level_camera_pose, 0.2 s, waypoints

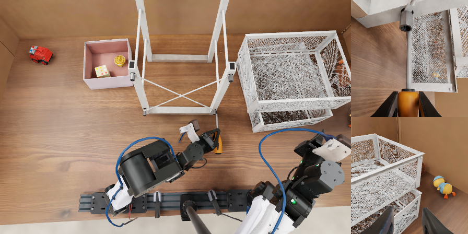R 449 636 166, 63 18 76, 77 0 -64, 28. L 161 825 231, 69 25 68, 33 -94 1, 20. Camera 893, 0 94 34, 100 0 0
R612659291563518576577500436028 L540706308569525568533406501020

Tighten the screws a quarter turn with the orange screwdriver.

L541706307568525569533406502000
